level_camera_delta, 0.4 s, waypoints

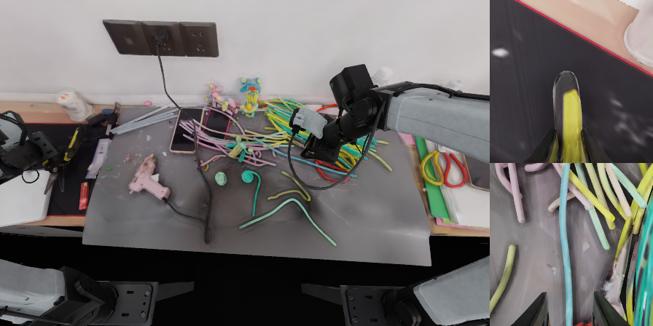R 159 493 292, -38 91 17, 40 0 92, 31. L -569 511 319, -41 65 64, 82 -3 56, 16. Camera 557, -1 89 46, 100 1 0

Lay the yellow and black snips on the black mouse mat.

R501542496498496500499 L505542492497501498484
